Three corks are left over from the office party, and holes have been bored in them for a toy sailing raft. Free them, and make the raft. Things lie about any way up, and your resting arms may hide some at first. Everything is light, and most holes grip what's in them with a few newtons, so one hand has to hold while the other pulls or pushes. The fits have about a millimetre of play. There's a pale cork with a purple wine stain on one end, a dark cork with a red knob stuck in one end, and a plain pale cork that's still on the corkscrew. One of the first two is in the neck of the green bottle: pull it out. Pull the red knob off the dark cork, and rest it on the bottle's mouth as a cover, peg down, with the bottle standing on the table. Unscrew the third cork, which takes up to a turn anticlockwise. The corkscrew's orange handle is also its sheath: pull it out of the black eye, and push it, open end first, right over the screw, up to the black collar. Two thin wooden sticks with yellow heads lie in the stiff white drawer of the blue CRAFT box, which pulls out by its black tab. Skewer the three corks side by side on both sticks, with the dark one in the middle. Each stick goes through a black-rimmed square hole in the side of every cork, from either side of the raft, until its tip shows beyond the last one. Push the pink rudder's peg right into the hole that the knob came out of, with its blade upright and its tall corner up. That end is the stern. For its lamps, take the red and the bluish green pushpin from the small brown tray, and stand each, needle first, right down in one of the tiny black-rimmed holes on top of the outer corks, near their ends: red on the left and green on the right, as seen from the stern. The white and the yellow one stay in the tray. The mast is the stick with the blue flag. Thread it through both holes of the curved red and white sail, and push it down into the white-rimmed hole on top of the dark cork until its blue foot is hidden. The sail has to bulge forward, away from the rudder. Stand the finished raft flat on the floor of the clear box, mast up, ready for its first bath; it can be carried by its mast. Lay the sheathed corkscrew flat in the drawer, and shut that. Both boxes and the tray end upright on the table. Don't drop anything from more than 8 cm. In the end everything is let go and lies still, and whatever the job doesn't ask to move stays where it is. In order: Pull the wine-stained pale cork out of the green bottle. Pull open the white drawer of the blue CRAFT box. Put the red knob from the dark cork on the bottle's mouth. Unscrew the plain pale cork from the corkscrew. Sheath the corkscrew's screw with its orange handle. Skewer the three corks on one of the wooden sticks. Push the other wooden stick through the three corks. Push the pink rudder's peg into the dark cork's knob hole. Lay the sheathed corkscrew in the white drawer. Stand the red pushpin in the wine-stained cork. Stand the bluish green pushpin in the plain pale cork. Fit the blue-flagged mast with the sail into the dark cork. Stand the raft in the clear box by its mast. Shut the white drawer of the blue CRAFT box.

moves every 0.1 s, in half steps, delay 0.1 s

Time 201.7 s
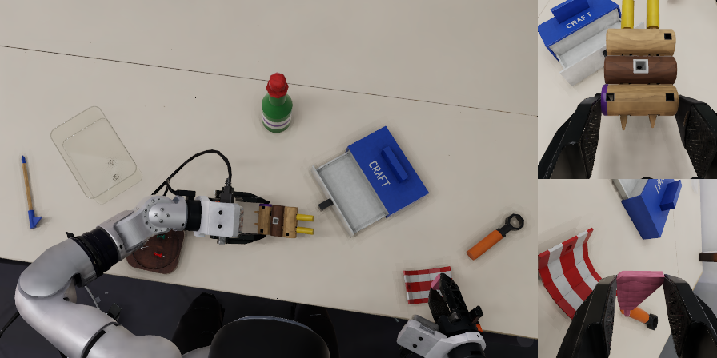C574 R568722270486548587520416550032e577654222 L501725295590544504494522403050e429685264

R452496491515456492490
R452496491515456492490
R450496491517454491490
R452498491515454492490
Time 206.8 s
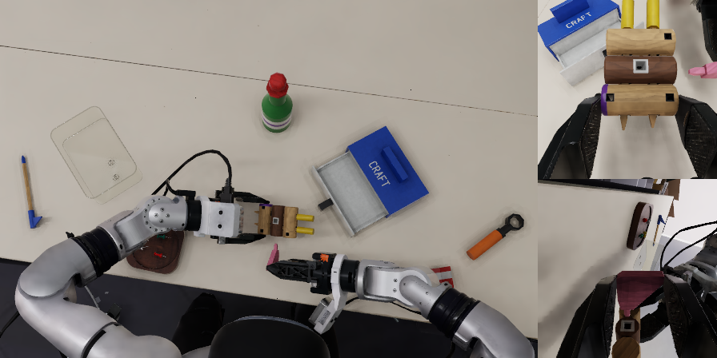C574 R503725276408536514462409483032e578688244 L501725295590544504494522403050e429685264

R500496514500506502490
R499500508
R501500504
hold
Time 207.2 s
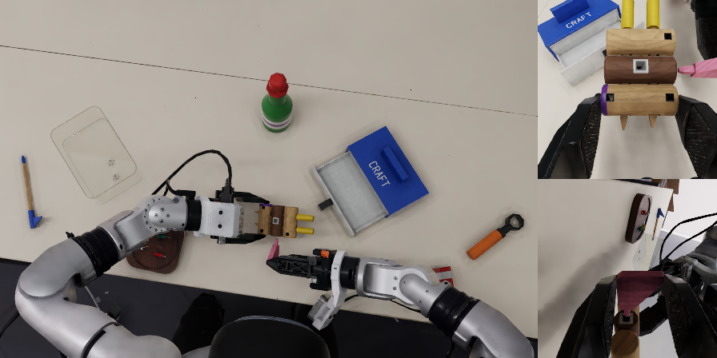C574 R503724277408535516463409484032e578689244 L501725295590544504494522403050e429685264

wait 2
R501502504
R501500508
R502500514
R502498514
R501498510
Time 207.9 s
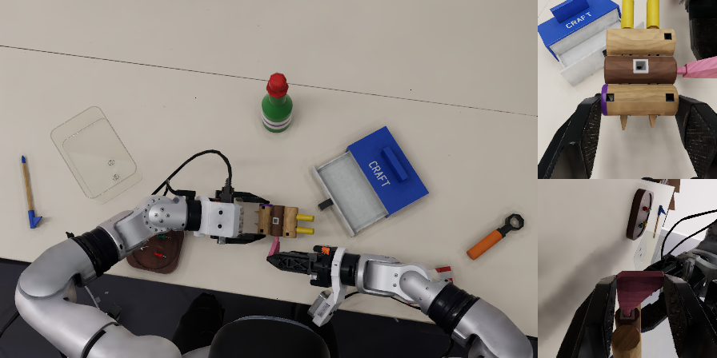C574 R503724279408535517462409484032e578689245 L501725295590544504494522403050e429685264

R499496510
R500496516
R502498514
R502498514
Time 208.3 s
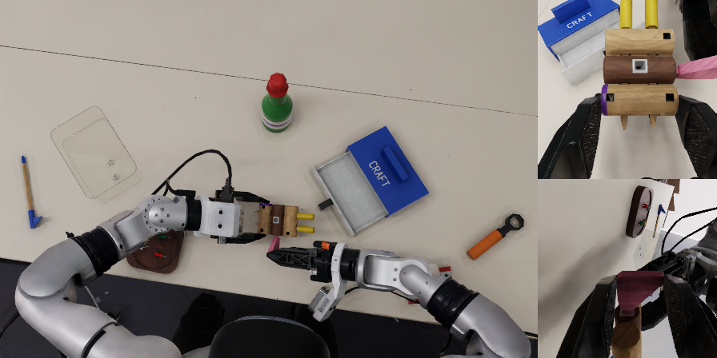C574 R503724281408535516463409484032e577689246 L501725296590544505494523403050e429685264

R503496518
R502496516
R502496512
R501498510
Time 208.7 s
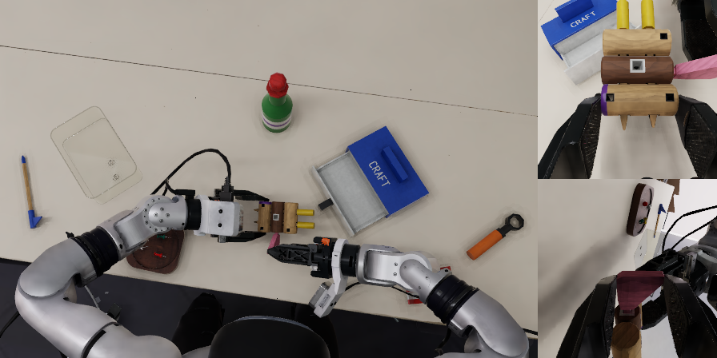C574 R503724282408535515463409484032e577689247 L501725296590544506495523403050e429685264

R501498510
R501496510
R501498508
R501498506
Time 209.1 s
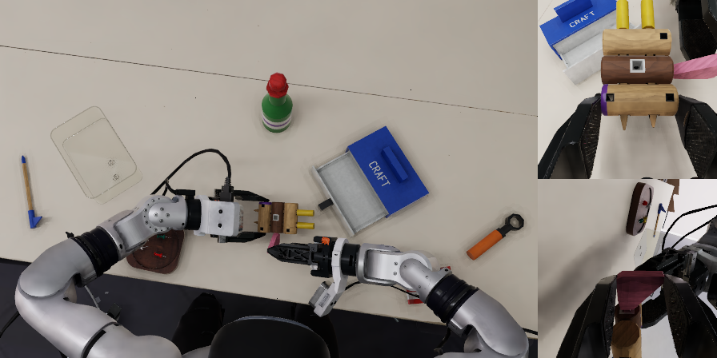C574 R503723282408535515463408484032e577689247 L501725296590544505495523403050e429685264

R501498504
R501498504
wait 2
R502500498500502500515
R501502494500502500515
R525486490498500500513
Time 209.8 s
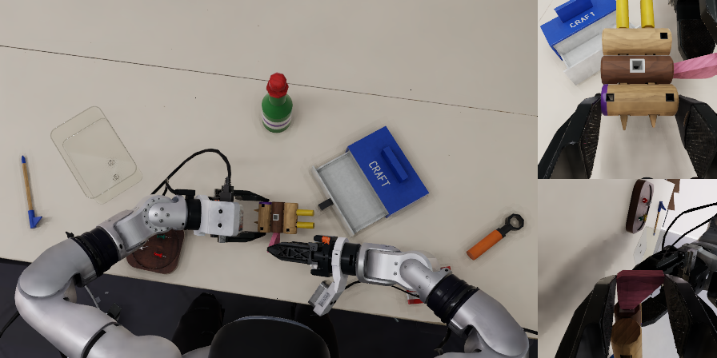C574 R504723284408535518463409484038e577688247 L502725295590544504493522403050e429685264

R544476469494494499500 L498502510502494500490
R547474473488502490500 L496506511495482505490
R533480477484510484500 L493512507489468510490
R536492481478518477500 L490516503484460513490
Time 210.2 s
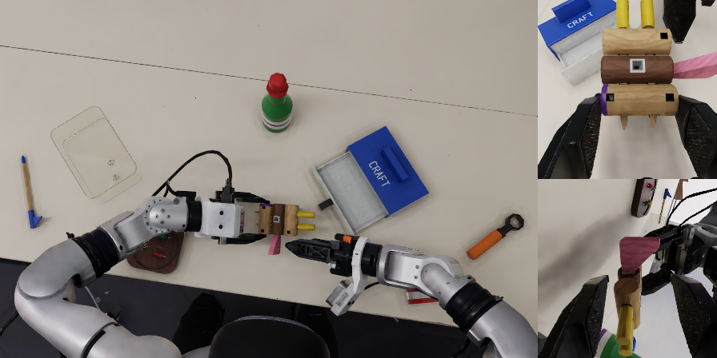C574 R512719284411539523457411487046e580681242 L501725295589545507497521402050e429685264

R546498483478522475500 L490518499484460513490
R556500484478522473500 L490518499482460513490
R565502486478522473500 L488520498482460515490
R573506485476520475496 L488520498484462515490
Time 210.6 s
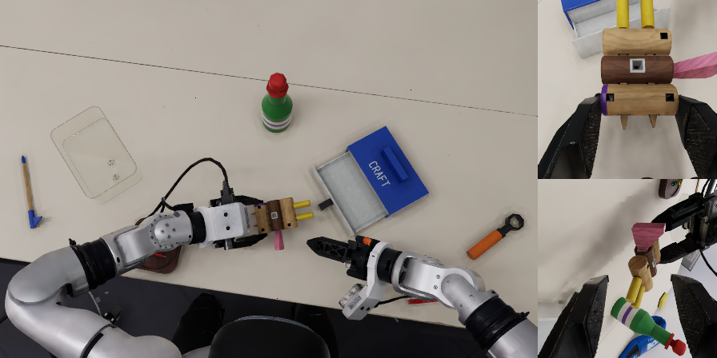C574 R522718284424556532441419503046e582673236 L500728296582552523520513403050e427682262

R574508483476520477500 L488518498486464514490
R556510484482514485500 L490514499489474510490
R559510487484514484500 L492512499489476510490
R567512488483514482500 L492510503489474510490
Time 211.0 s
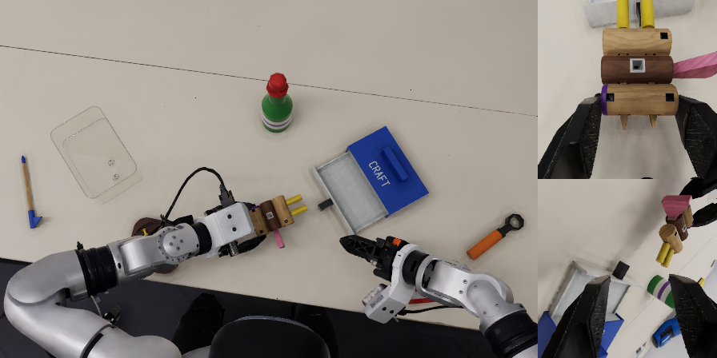C574 R535718284437569536433429519043e582666231 L498731296572560534538507408050e427682262

R569512488483514482500 L494510499489476508490
R569514488483514482500 L492512501491476509490
R573514489483516480500 L492512501491474509490
R571514489483516482500 L494512501489476510490
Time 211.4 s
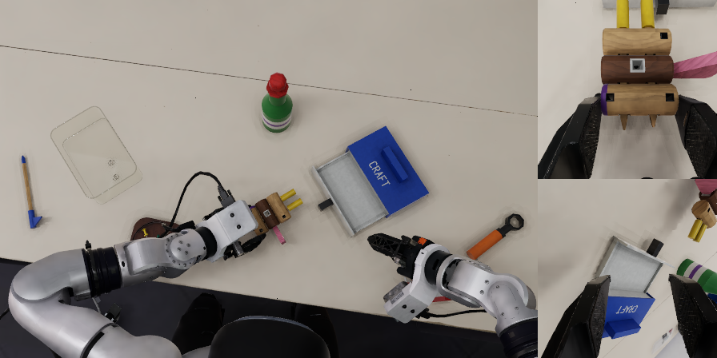C574 R547719284450578538427438531043e581663228 L497733296563566541551503414050e428683263

R573514489483516482495 L494510501489474510490
R579516490483518480495 L494512501489472510490
R573516491483516480500 L494510499491474509490
R573516491483518480500 L494518501493480509490
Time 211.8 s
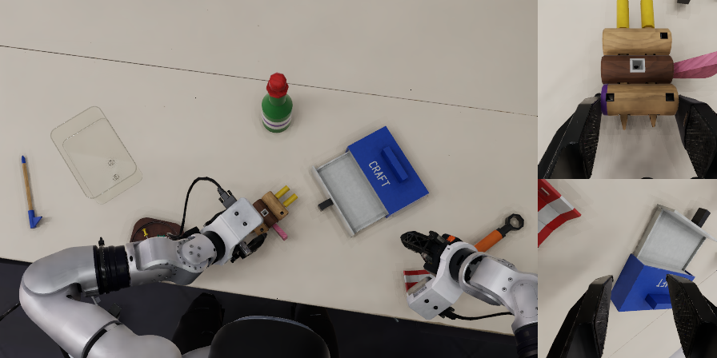C574 R561721285464586537425450543039e581663228 L496735296553572546565501424050e431686266

R577518490483520478500 L496526501495484507490
R565516490485516482500 L496526503497488505490
R567518490483518480500 L492524501497492505490
R573522491483520478500 L496518503
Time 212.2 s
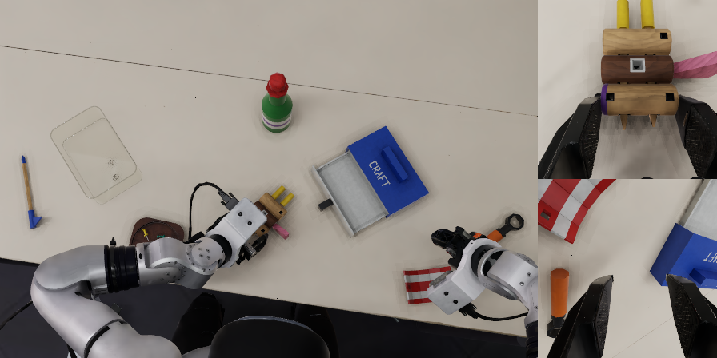C574 R573723285480592534425463556039e581663229 L496739296546575548571500430050e433689267

R555518492485516484500 L498514500
R553520490485518482500 L498508500
R553520488483518478500 L498502500
R545520489485516482500
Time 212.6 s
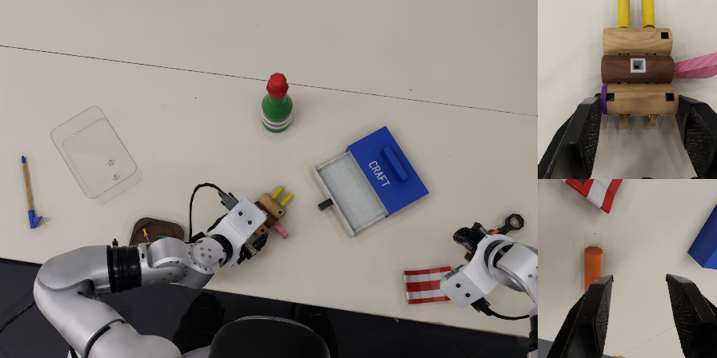C574 R583725285495595529429476566039e582665231 L496740296545575547572500431050e433690267

R539520490485518482500 L498502498
R535520489485518482500
R529520490485516482500
R521516491488510488500
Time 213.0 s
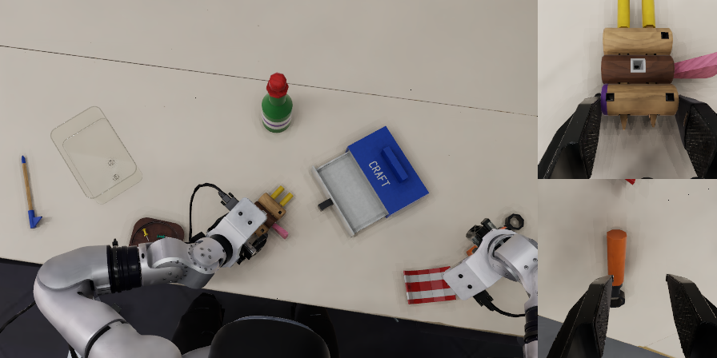C574 R590727286509597524435488575039e582667233 L496740296545575548572500431050e433690267

R513516490491506491500
R513518490491506491500
R513520490490506489500
R511524490490504489500
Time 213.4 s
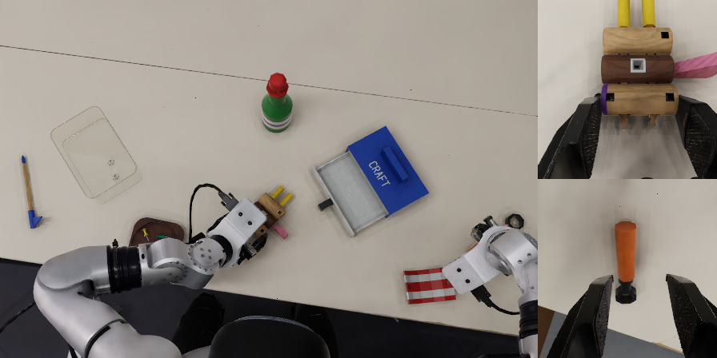C574 R592729286515597520440493579039e582668234 L496740296545575548572500431050e433690267

R512522488491504491500
R510518486491502493500
R508514487491500495500
R508510487493498497500
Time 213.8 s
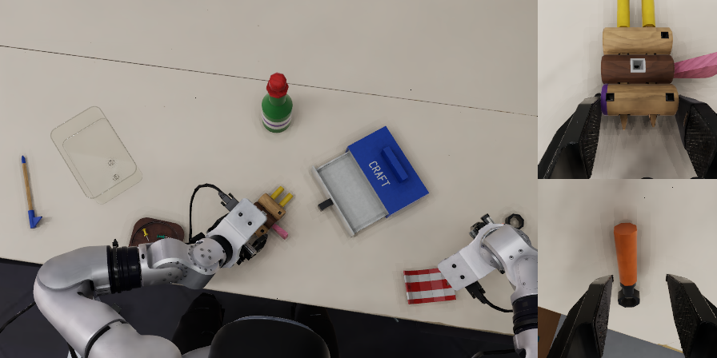C574 R592731287519597518443496582039e582670236 L496740296545575548572500431050e433690267

R506510487493496497500
R506508485493496497500
R506508485493496497500
R502506490494496499500
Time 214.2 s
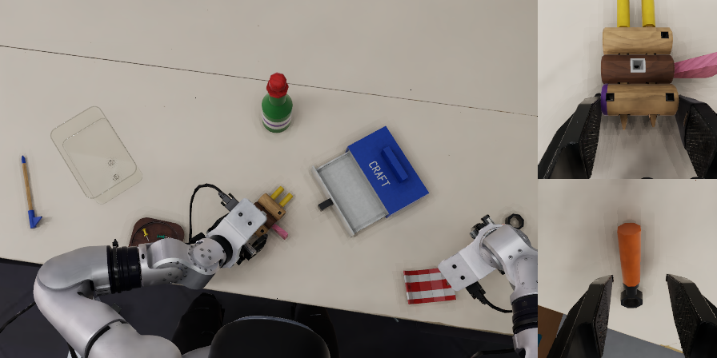C574 R593732286520597517442498582039e582670236 L496740296545575548572500431050e433690267

R503504493
R501502496
hold
hold
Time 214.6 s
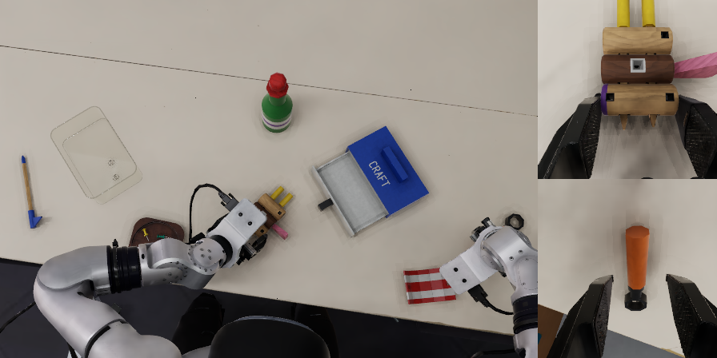C574 R593732285520597515441500581039e582670236 L496740296545575548572500431050e433690267

hold
hold
R504518501 L500500502500500500514
R509536503502500498500 L500500500500500500514
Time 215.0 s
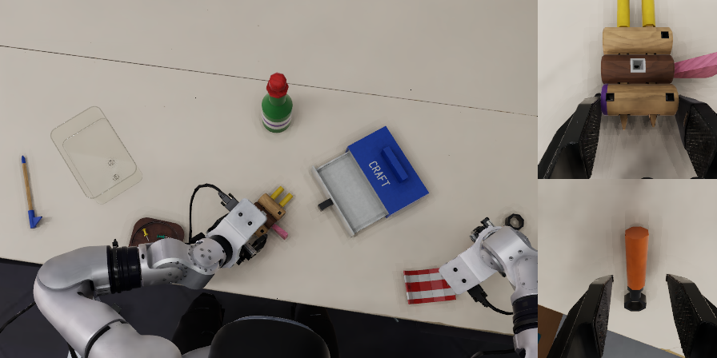C574 R593732285520597515441500581039e582671236 L496740296545575548572500431050e433690266

R513546504 L488476490500500500513
R515544504 L479452479
R511530504 L472446474500516498495
R510516502 L478454475499532496495
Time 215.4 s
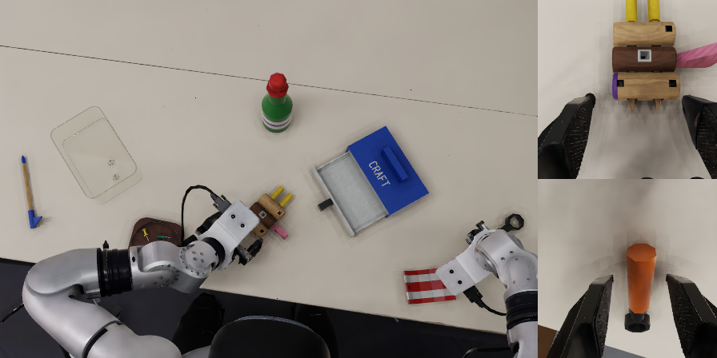C574 R594740285520597515441500581039e582674238 L492736294544576548572502431062e430685264

R506506501 L463464481499544496490
R502502502 L451468483501548496493
R500500502502500498461 L437474487501546496489
R500500502502500498461 L436478489503544495492
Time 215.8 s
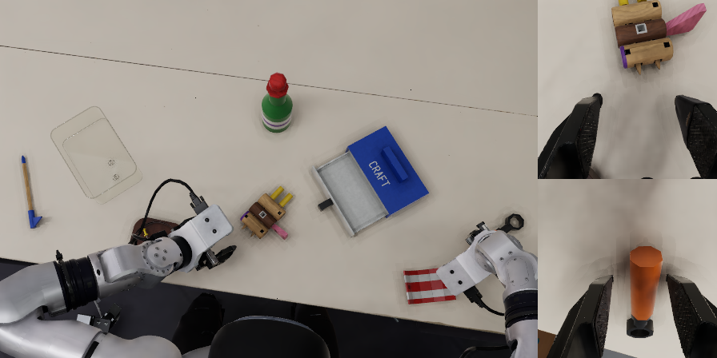C574 R595741285521597515441500581032e582675238 L482731290554577535555500416051e424672256

R500500502500500498475 L451482495503532495500
R502500500500500500481 L447486496503532495493
R500500500500500500481 L436490493501532496493
R498500500500500500481 L431494496502528500500
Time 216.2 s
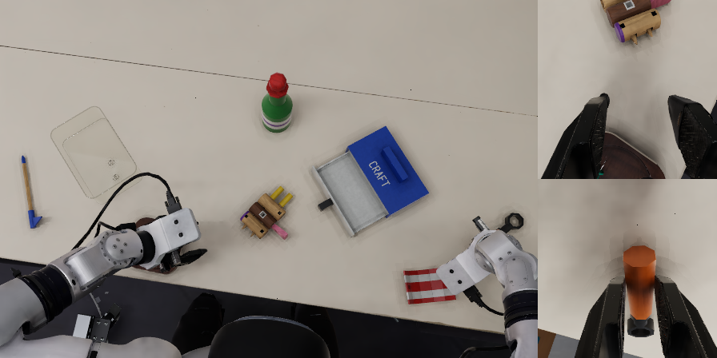C574 R595741285522596516441500581019e582675238 L472728288562575523535500406041e422664249

L428496494502530500493
L422496495502532498493
L429498498502526500500
L435500498502528500500
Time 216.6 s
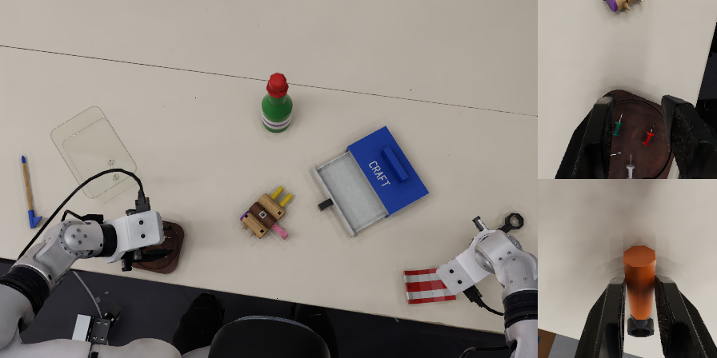C574 R595741285522596516441500581019e582675238 L460727287566574511517500401033e422663248

L443504496502528500500
L441504497502526502500
L460502500502514502500
L465504499502516502500
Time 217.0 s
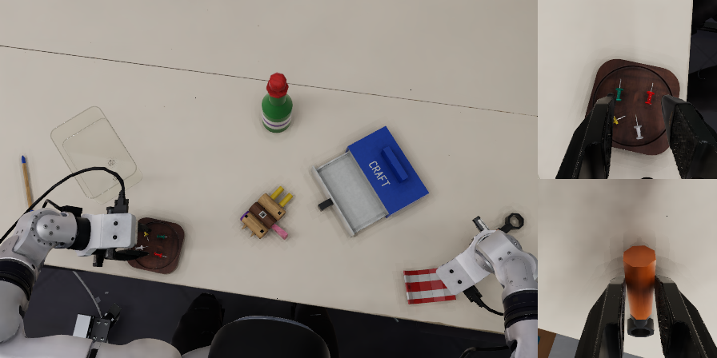C574 R595741285522596516441500581019e582675238 L452728286567574500500500400033e422667249

L471508498500520500500
L468508501502522502500
L474502504502514502500
L485502506504510501500
